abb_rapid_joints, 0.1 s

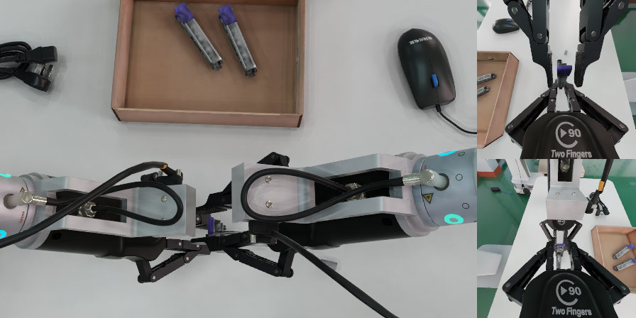R joints 99 -54 -82 67 -53 -63 15, 404 42 152, -1 77 -64, 100 1 0, 27. L joints -93 52 81 -61 60 66 -10, 404 33 68, 0 -67 -74, -100 0 0, 16. Camera 299 -2 847, 25 1 -97, 0 -100 -1
T_ROB_R: MoveAbsJ [98.6,-54.2,-81.7,66.6,-53.1,-63.5,15.5], vmax, fine, tool0;
T_ROB_R: g_MoveTo 27.4;
T_ROB_L: MoveAbsJ [-93.4,52.2,81.4,-61.0,60.0,65.8,-10.0], vmax, fine, tool0;
T_ROB_L: g_MoveTo 16.2;

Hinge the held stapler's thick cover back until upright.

T_ROB_R: MoveAbsJ [98.8,-54.1,-81.7,66.3,-52.9,-63.9,15.5], vmax, fine, tool0;
T_ROB_R: g_MoveTo 28.1;
T_ROB_L: g_MoveTo 0.0;
